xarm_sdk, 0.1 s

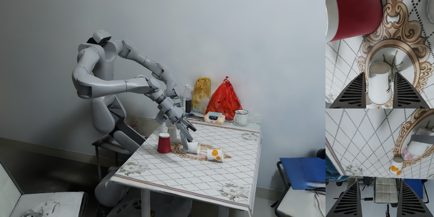R 645 -223 194, 70 7 -71, -11 99 0, 109. L 585 -65 36, 41 -21 -89, 6 98 -20, 78. Camera 1008 -1664 878, -33 88 -34, 94 35 0
right.set_servo_cartesian([645.4, -222.6, 194.4, -179.8, 44.7, -173.8])
right.set_gripper_position(771)
left.set_servo_cartesian([584.7, -65.0, 35.6, -167.1, 24.3, -178.4])
left.set_gripper_position(556)

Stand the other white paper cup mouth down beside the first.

right.set_servo_cartesian([645.4, -222.8, 194.4, -179.8, 44.7, -173.7])
right.set_gripper_position(784)
left.set_servo_cartesian([587.9, -64.1, 37.8, -167.1, 24.6, -178.2])
left.set_gripper_position(558)
